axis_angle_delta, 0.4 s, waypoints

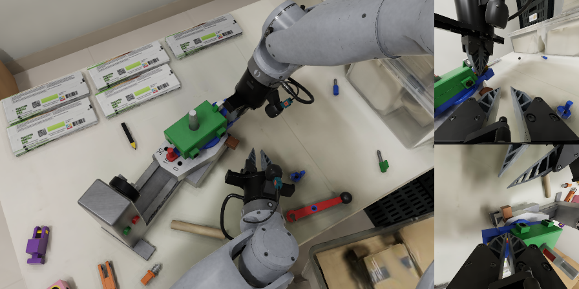R 475 -197 113, 7 46 -89, -30 86 42, 0. L 385 -215 85, 83 -44 -33, -53 -80 -28, 18. Camera 117 23 809, 41 -21 -89, -47 -89 0

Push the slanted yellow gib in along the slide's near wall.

right position: 0.2 -0.1 0.7; rotation: 0.60 -0.72 0.34 0.6; gripper: 0.2
left position: 0.0 0.0 0.0; rotation: 0.25 0.70 0.67 0.1; gripper: 1.9
